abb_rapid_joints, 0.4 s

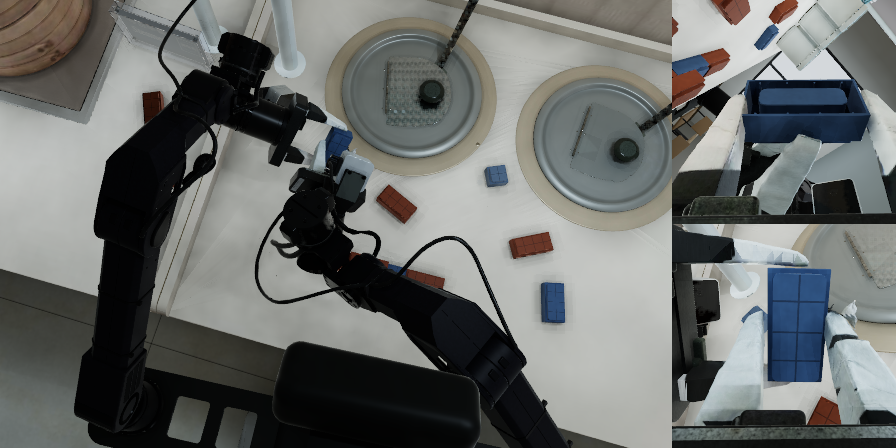R joints 60 139 -94 -29 -54 35, 420 92 131, 95 8 -30, -5 -92 -38, 32. L joints -10 132 -106 38 -65 -63, 428 98 126, -4 -92 -38, 67 -31 68, 63. Camera 121 28 967, 22 4 -97, 20 -98 0
T_ROB_R: MoveAbsJ [59.9,138.7,-94.1,-29.2,-53.5,34.9], vmax, fine, tool0;
T_ROB_R: g_MoveTo 31.5;
T_ROB_L: MoveAbsJ [-10.1,131.7,-106.2,38.0,-65.3,-62.9], vmax, fine, tool0;
T_ROB_L: g_MoveTo 63.5;

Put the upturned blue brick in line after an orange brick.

T_ROB_R: g_MoveTo 19.0;
T_ROB_L: MoveAbsJ [-10.2,131.5,-105.8,37.6,-65.3,-63.0], vmax, fine, tool0;
T_ROB_L: g_MoveTo 79.4;
